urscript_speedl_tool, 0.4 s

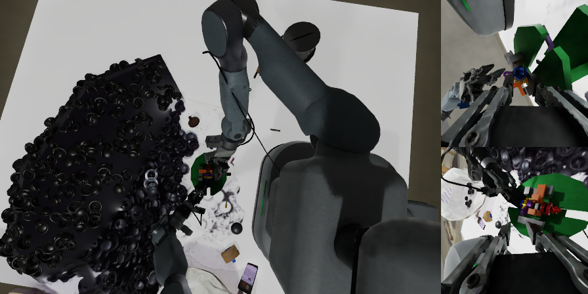R -12 975 -14, -21 77 -60, -25 56 79, 34. L -61 1018 -47, 61 27 75, -43 90 2, 26. Camera 1187, 0 99 12, 100 0 0

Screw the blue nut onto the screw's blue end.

speedl(in_tool([0.000, 0.000, 0.000, 0.00, 0.00, 0.00]), a=5) # right
rq_move(169) # right
speedl(in_tool([0.000, 0.000, 0.000, 0.00, 0.00, 0.00]), a=5) # left
rq_move(152) # left
